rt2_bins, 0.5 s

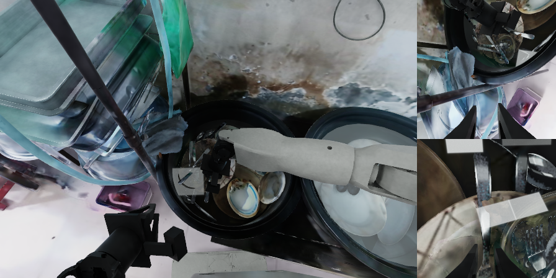R 427 40 760, -17 21 -96, 22 96 17, 16. L 251 174 1054, 66 -25 -71, -75 -11 -66, 21. Base. Head -3 60. Camera 166 58 1511, 49 -2 -87, -3 -100 0

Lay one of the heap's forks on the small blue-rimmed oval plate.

0 130 126 122 128 127 126 210 128 128 128 128 128 128 193 128 128 128 128 128
